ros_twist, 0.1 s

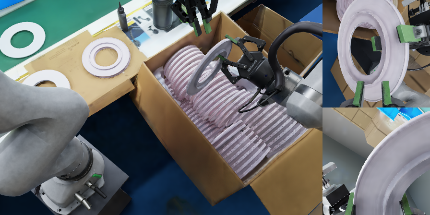R 504 139 291, 8 100 0, -77 6 -63, 49. L 473 198 347, -25 -64 -72, 34 -76 55, 24. Camera 35 -7 863, 33 26 -91, 62 -78 0

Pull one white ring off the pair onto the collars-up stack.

right_twist: {linear: {x: -0.037, y: 0.006, z: 0.028}, angular: {x: -0.07, y: -0.68, z: 0.00}}
right_gripper: {position: 0.010}
left_twist: {linear: {x: 0.018, y: 0.005, z: -0.050}, angular: {x: -0.53, y: 0.31, z: 0.27}}
left_gripper: {position: 0.025}
